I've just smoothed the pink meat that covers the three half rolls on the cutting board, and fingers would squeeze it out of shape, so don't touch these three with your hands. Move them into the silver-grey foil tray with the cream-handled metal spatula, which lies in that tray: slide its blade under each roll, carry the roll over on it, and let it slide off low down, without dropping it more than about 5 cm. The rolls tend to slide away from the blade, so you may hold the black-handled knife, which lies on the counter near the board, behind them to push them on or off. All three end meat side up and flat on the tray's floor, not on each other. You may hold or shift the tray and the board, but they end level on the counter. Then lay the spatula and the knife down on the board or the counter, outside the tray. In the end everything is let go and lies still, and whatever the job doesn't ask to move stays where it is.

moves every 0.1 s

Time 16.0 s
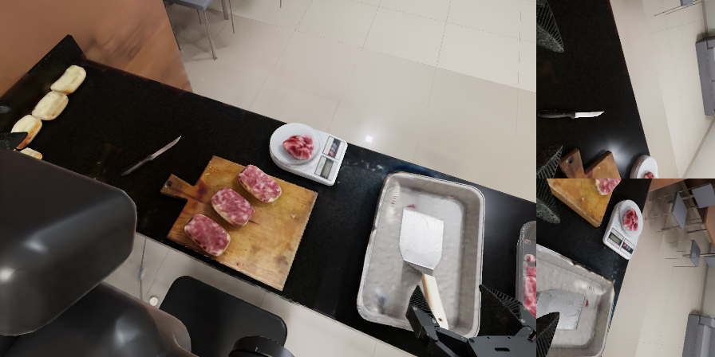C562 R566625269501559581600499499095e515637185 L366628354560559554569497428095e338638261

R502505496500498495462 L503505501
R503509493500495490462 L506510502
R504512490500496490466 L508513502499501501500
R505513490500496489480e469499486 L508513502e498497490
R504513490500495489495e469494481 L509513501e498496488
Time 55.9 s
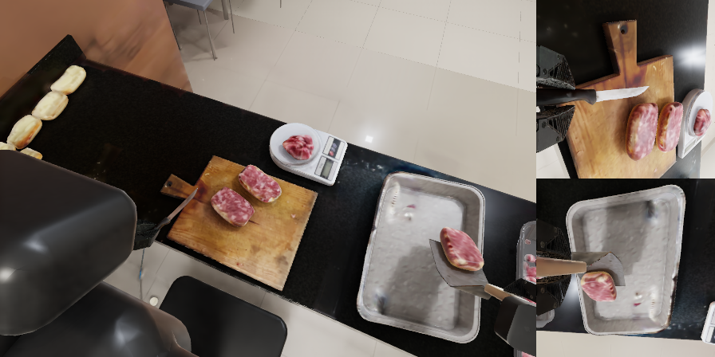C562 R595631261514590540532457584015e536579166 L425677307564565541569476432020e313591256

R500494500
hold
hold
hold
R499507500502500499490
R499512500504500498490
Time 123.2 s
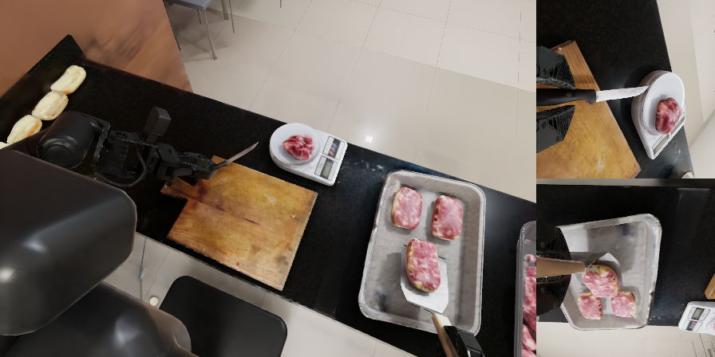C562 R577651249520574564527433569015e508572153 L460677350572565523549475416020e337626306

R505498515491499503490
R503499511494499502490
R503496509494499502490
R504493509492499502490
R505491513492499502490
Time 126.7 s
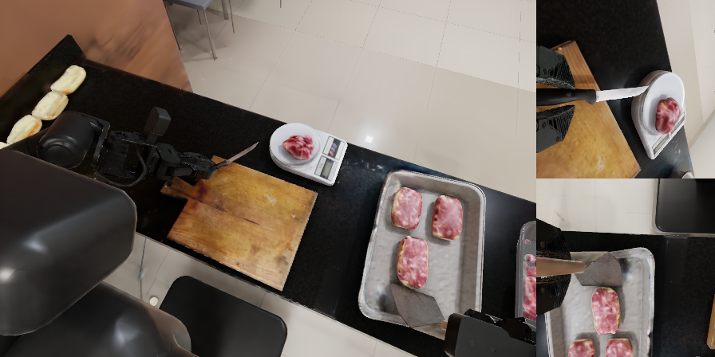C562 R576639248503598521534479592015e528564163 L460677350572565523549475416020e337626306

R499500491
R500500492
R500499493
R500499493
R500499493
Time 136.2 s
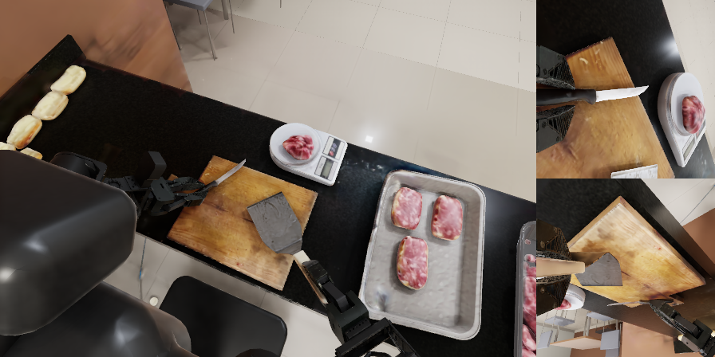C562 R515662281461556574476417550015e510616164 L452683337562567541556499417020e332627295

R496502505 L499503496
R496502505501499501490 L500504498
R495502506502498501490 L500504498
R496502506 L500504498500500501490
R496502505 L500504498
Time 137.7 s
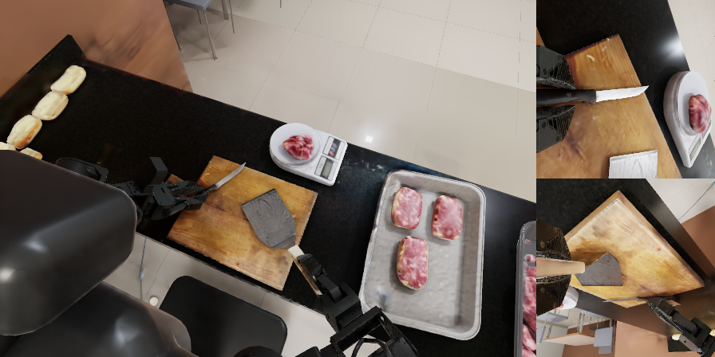C562 R513666285458554573475416548015e513619167 L452686335561567542557500418020e332627294

R498501502501499501490
R498500502
R498500502
R498501501
R498501501
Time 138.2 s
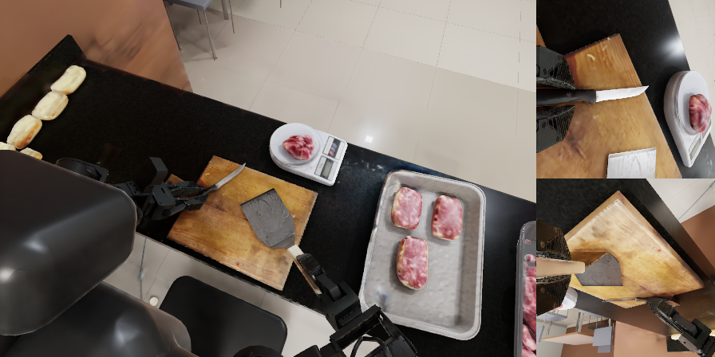C562 R513667285458554573474416547015e514620168 L452686335561567541557499418020e332627293

R498501501
R498501502
R498501501
hold
hold
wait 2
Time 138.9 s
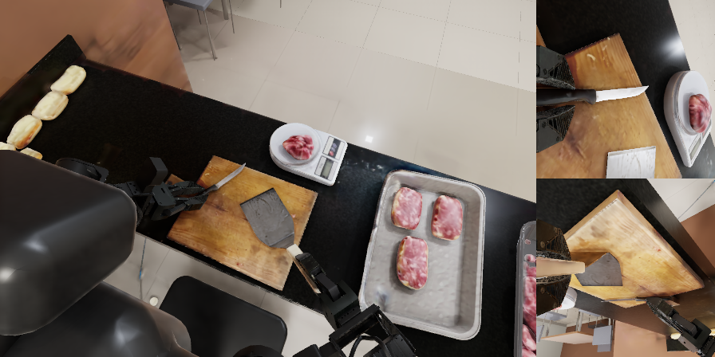C562 R512668286457553573475415547015e514621168 L452687335561567541557499418020e332627293

R499500500500499501540 L500500500500500500533
R499500500500499501540 L500500500500500500533
R500499500500500500537 L500500500500500500529
R500500500500500500519 L500500500500500500513
R500500500500500500506
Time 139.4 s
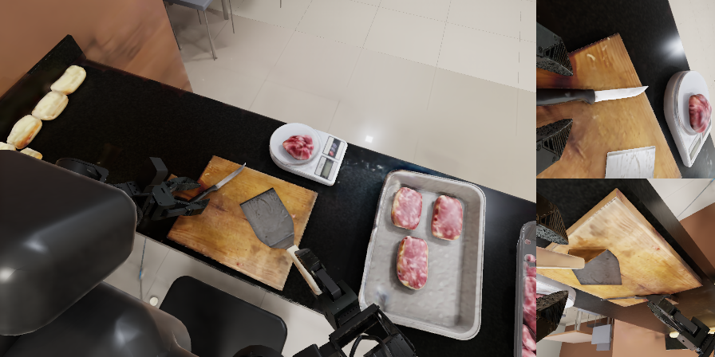C562 R512667286457553573475415546055e514621168 L452686335561567541557499418051e332627293

hold
hold
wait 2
R500500499 L500498500
R501499498 L500496500
R503497496 L500490501
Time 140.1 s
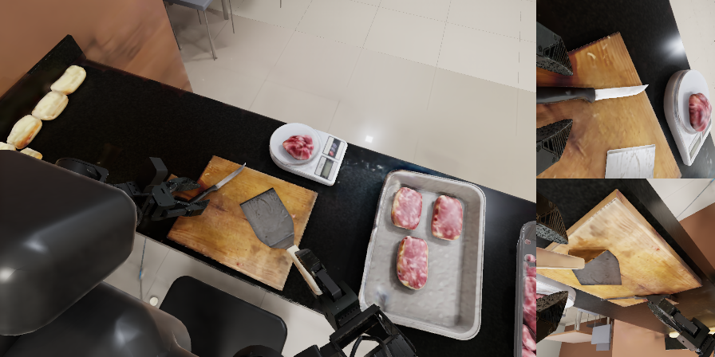C562 R512667286456552573475415546056e514620168 L452686334561568541556499417052e332627294

R504496494 L500485503
R504497493 L500483504
R504497493 L500483504
R504496493 L500483503
R504496493 L500482504
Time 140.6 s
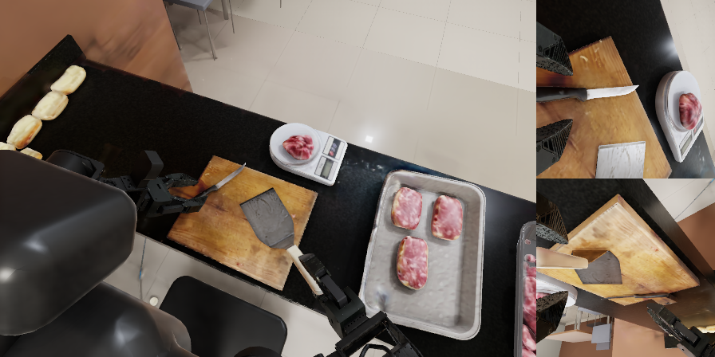C562 R514665282456552573475415546056e514618166 L452679334561568541557498418052e331626296

R504496493 L500482504
R505496493 L500482504
R505496493 L500482503e503502503
R505496493 L500482503e503502503
R504496494 L501484503
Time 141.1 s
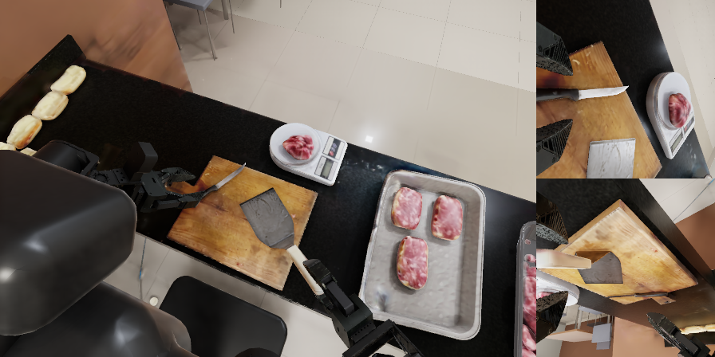C562 R516663280456552573475415546056e514616165 L452672334561568541556499417052e332626297

R504496494 L501485503
R503496494 L501483503
R504496493 L501482503
R504496493 L501483504
R505496492 L500489503
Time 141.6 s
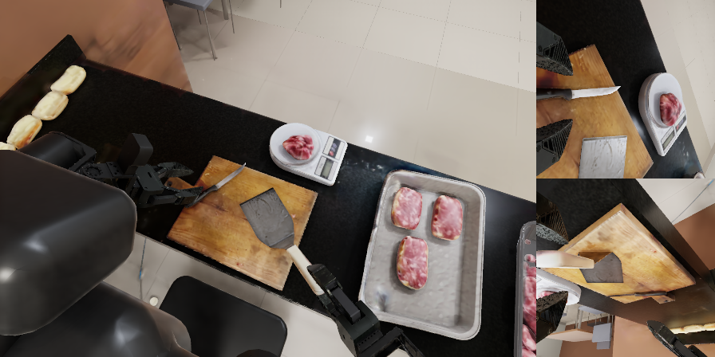C562 R518660276456552573475415546056e514614164 L452665334561568541557498418052e333625300

R506495491 L500494503
R506494491 L500498502
R505495492 L500498502
R505496493 L500498502
R505496493 L500499502
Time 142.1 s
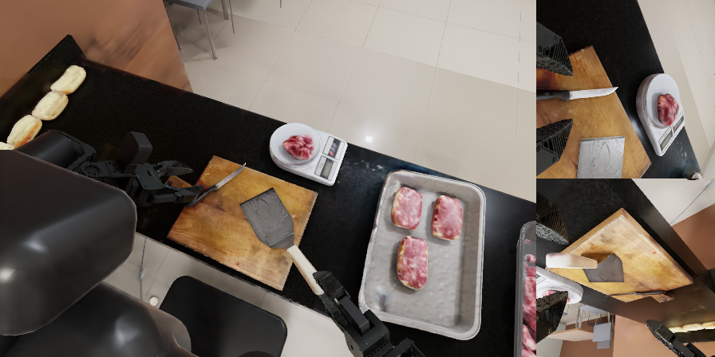C562 R520658273456552573475415546056e513611162 L452664335561567541556499417052e333625300

R504496494
R503497494
R503497495
R503497496e502490496
R503497496e502489496
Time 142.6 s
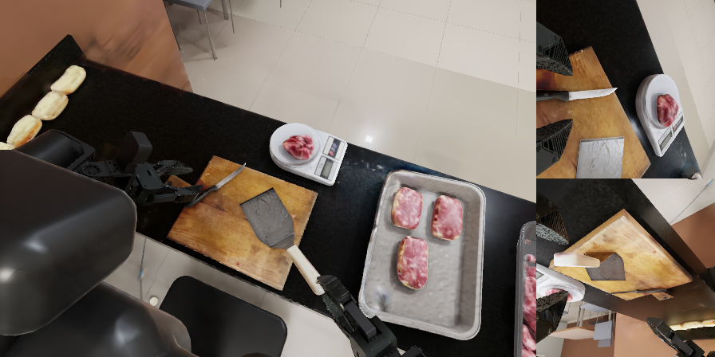C562 R521656271456552574476414546056e514609161 L452664335561567541556499417052e333625300

R502499495
R502499496
R502498496
R502498497
R502499498
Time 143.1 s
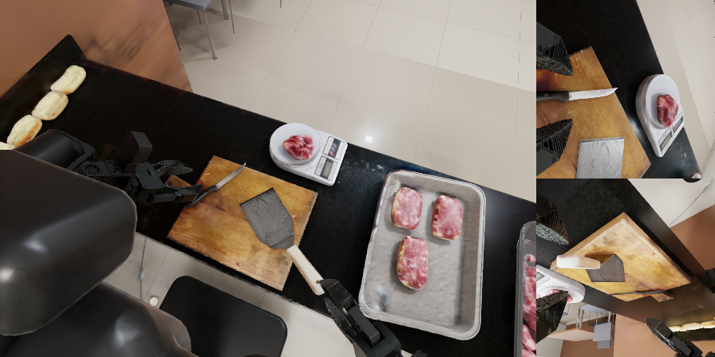C562 R522655269456553573475415546056e514607160 L452664335561567541557499418052e333625300

R501499498
R501498497e502491497
R501498497e502490497
R501501497
R501500498
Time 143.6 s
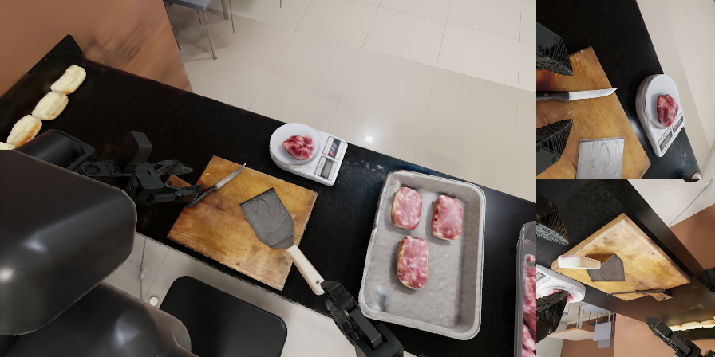C562 R523654268456552573475415546056e515604160 L452664335561567541557499418052e333625300

R501499498
R502499498
R502498498
R501498498
R501499498e502491498
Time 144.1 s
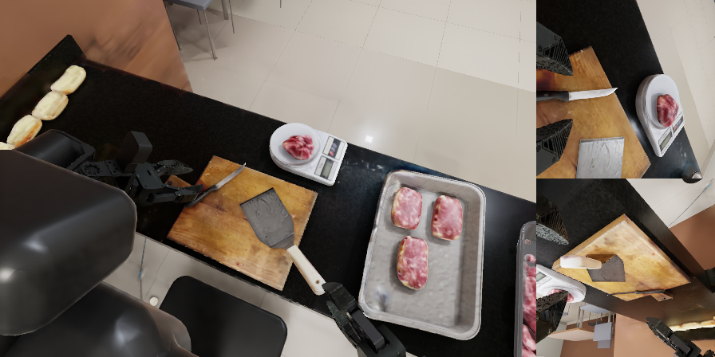C562 R523654267457552573475415546056e515604159 L452664335561567541557499418052e333625300

R501499498e502491498
R500501497
hold
hold
hold
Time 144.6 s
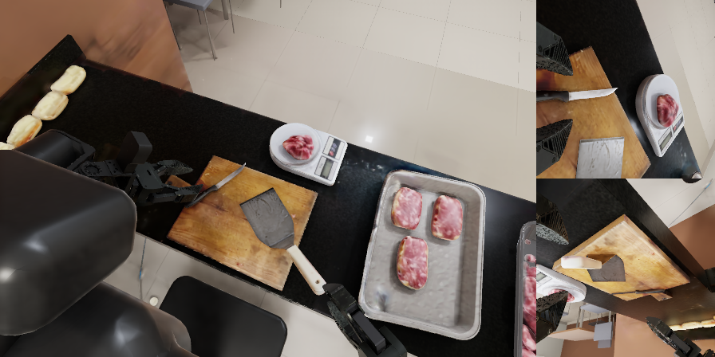C562 R523654267456552573475415546056e515602159 L452664335561567541557499418052e333625300

hold
hold
hold
hold
hold
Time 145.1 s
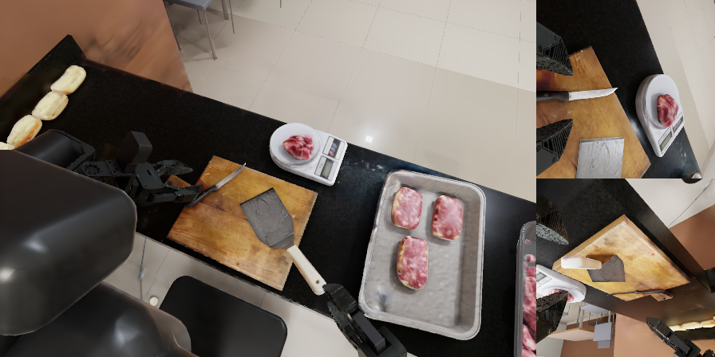C562 R523654267456553573475415546056e515602159 L452664335561567541557499418052e333625300

hold
hold
hold
hold
hold
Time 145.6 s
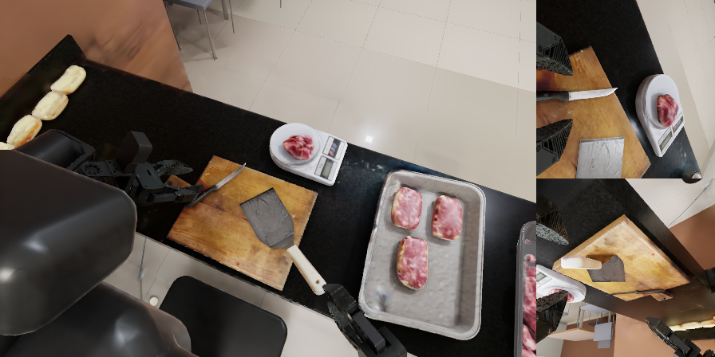C562 R523654267457553573475415546056e515602159 L452664335561567541557499418052e333625300

done
